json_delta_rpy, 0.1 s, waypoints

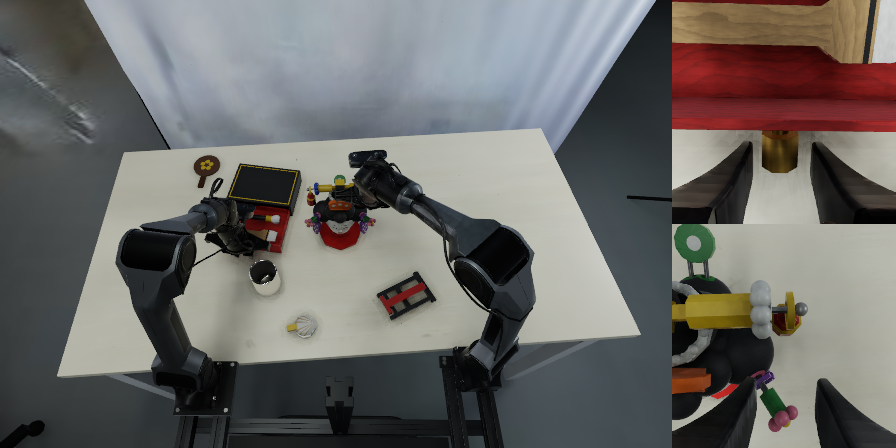R 362 -100 185, 39 -8 -92, -5 -100 6, 32. L 322 234 29, 7 -2 -100, -21 -98 1, 31. Camera -161 4 934, 53 -2 -85, -5 -100 -1

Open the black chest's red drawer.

{"right": {"position": {"x": -0.3, "y": -0.6, "z": -0.1}, "rotation": {"roll": 0.6, "pitch": 0.2, "yaw": -0.1}}, "left": {"position": {"x": 5.2, "y": -0.2, "z": 15.0}, "rotation": {"roll": 0.1, "pitch": -1.1, "yaw": 0.2}, "grip": 0.34}}
